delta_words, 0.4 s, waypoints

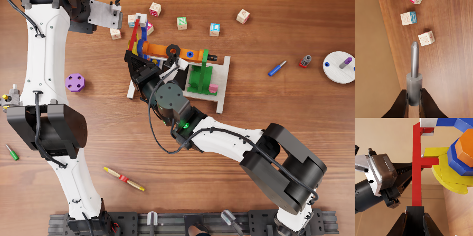R -120 658 359, -58 0 82, 1 100 0, 15. L -227 663 493, 10 87 49, -16 50 -85, 12. Camera 886, -1 95 30, 100 1 0

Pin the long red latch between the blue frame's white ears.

R right 1 up 1 away 2 tipaway 0 close 15 L right 17 up 7 near 6 tipaway 0 close 12
